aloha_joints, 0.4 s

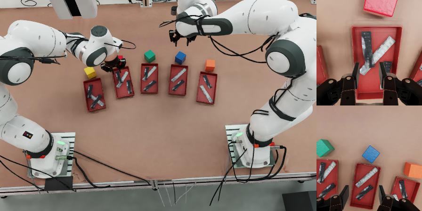R joints 21 8 15 -116 -3 124 38, 466 -184 225, 0 0 -100, -1 -100 0, 57. L joints -26 15 -13 -134 4 152 -53, 407 179 83, 4 -5 -100, 18 -98 6, 35. Camera -308 -25 1214, 40 -2 -92, -5 -100 0
[-0.459, 0.257, -0.221, -2.340, 0.075, 2.645, -0.930, 0.40, 0.375, 0.139, 0.260, -2.032, -0.051, 2.165, 0.664, 0.65]

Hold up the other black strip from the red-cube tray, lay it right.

[-0.466, 0.351, -0.183, -2.210, 0.129, 2.540, -0.940, 0.40, 0.375, 0.139, 0.260, -2.032, -0.051, 2.165, 0.664, 0.66]
